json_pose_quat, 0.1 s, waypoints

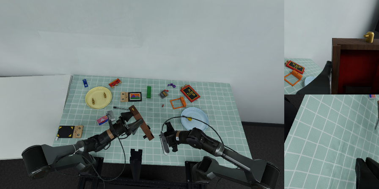R 132 -79 189, 26 53 -81, 83 30 47, 5. L 181 54 303, 56 -79 23, -75 -38 54, 86. Camera -141 30 1025, 53 1 -85, 6 -100 3
{"right": {"position": [0.132, -0.079, 0.189], "rotation": [0.029, -0.503, -0.807, -0.309], "gripper": 0.005}, "left": {"position": [0.181, 0.054, 0.303], "rotation": [0.546, 0.611, -0.113, 0.562], "gripper": 0.086}}

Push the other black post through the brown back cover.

{"right": {"position": [0.159, -0.045, 0.208], "rotation": [0.106, -0.548, -0.750, -0.354]}, "left": {"position": [0.182, 0.054, 0.303], "rotation": [0.544, 0.614, -0.113, 0.561], "gripper": 0.074}}
